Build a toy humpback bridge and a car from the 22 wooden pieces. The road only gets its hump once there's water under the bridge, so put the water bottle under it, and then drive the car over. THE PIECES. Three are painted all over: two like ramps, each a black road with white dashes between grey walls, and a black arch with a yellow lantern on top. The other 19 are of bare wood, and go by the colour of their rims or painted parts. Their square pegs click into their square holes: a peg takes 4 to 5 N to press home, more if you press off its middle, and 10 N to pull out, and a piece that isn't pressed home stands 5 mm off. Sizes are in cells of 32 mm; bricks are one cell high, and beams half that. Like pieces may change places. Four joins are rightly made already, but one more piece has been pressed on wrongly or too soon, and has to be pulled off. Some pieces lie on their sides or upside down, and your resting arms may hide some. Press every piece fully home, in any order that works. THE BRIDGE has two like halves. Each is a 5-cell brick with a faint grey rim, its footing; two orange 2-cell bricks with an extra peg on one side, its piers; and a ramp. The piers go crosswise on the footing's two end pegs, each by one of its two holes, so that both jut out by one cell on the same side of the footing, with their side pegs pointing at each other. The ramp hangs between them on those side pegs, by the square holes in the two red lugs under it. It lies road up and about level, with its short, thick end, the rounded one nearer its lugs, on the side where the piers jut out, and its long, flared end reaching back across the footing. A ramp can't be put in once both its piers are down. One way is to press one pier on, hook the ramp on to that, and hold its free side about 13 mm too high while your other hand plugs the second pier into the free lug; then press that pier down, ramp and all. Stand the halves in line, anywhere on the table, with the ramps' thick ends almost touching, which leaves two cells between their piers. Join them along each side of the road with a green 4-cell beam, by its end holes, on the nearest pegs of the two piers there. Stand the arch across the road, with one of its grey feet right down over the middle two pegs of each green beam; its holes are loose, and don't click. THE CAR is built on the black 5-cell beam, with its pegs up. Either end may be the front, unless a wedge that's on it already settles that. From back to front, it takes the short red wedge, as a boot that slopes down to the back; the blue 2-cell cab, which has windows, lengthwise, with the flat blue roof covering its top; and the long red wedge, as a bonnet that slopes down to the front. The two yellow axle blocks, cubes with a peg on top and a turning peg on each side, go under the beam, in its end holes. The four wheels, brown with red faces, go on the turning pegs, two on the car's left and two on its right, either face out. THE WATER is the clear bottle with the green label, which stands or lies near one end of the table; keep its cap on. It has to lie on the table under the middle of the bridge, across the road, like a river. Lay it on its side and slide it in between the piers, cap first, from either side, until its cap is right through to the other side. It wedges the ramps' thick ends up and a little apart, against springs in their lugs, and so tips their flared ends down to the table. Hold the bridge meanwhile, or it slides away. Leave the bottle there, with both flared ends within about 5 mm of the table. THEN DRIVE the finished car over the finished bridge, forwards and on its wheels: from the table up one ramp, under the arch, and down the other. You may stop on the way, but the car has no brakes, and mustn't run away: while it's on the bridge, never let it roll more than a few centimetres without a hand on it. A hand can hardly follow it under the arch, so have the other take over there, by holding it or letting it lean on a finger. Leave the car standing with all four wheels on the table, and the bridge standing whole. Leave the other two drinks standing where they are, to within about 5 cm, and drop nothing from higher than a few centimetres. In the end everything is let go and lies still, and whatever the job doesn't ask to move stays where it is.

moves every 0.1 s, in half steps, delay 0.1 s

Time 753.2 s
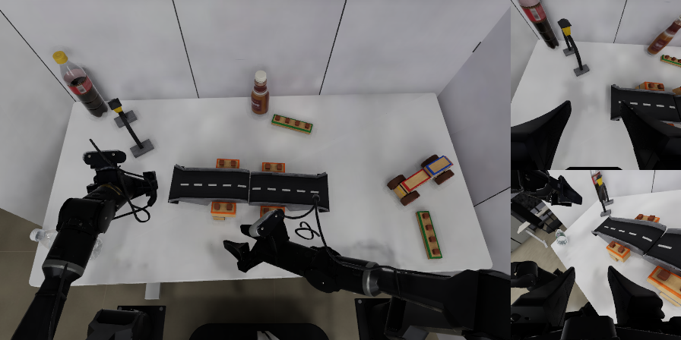C565 R490682295422549538560543568055 L431670328499574567600497505079

R520530479483494479500 L454494482511494506500
R525540471479492476500 L459496480509494507500
R534544467477492470500 L474504485506496504500
R539544469476494469500 L491510489
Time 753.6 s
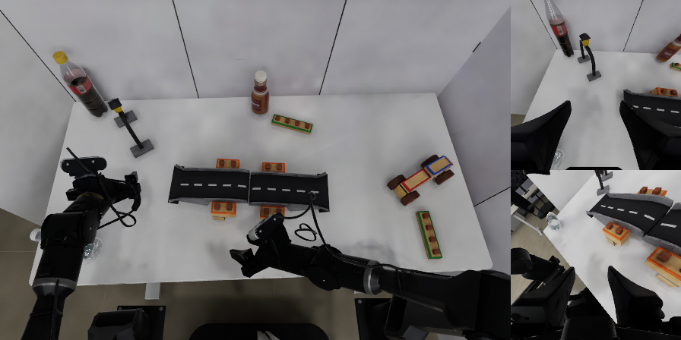C565 R494690290428563528562542566055 L422667326492568573600502510079

R531512513486508482500 L501514493
R517482553498518494500 L504514494
R505462580507524506500 L504514494
R493460589508524503500 L504514494
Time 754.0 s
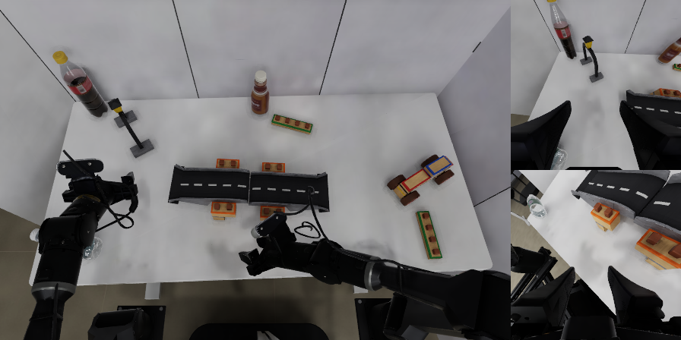C565 R499693292436572526569539560055 L421667326491567574599503510079

R488466591504520498500 L506514493
R481470592502518495500 L506514493
R486478592501518491500 L506514493
R489482591500520489500 L504516494
